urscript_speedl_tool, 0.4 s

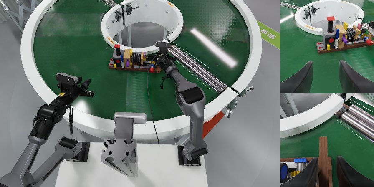R 135 806 686, 7 69 72, 100 0 -10, 27. L -248 642 408, 28 39 88, 95 -1 -30, 37. Camera 921, 1 88 47, 100 -1 0

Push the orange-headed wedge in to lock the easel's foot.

speedl(in_tool([-0.002, -0.001, -0.015, 0.00, 0.00, 0.00]), a=5) # right
rq_move(185) # right
speedl(in_tool([0.000, 0.000, 0.000, 0.00, 0.00, 0.00]), a=5) # left
rq_move(159) # left
